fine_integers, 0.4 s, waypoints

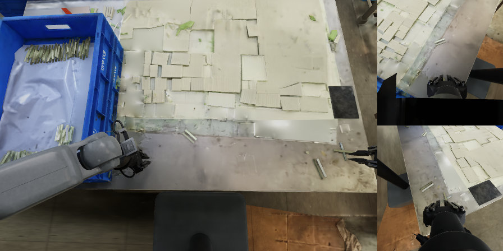R 424 -543 34, 15 41 -90, 94 -35 0, 18. L 404 195 36, 9 -22 -97, -90 -44 1, 18. Camera 300 2 848, 28 5 -96, 2 -100 -5
42365,-54272,3352,-23346,-16097,-5280,1836,40371,19489,3648,25362,-15845,2944,1774

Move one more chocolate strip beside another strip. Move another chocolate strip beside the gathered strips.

44500,-57190,2732,-21138,-18680,-4668,1832,37586,23774,2655,28140,-11987,2403,1872
